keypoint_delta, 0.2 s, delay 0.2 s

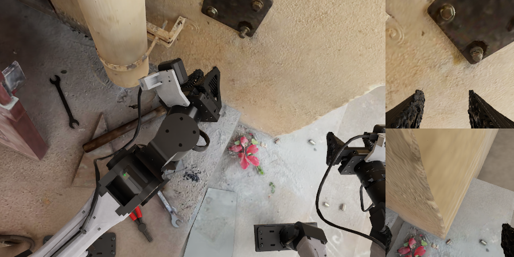R 468 654 130, -2 56 83, 100 2 2, 94. L 98 528 219, 44 17 88, 64 -75 -17, 40. Camera 948, 13 97 21, 99 -13 0

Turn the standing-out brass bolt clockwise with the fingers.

L514499510490468502506468507
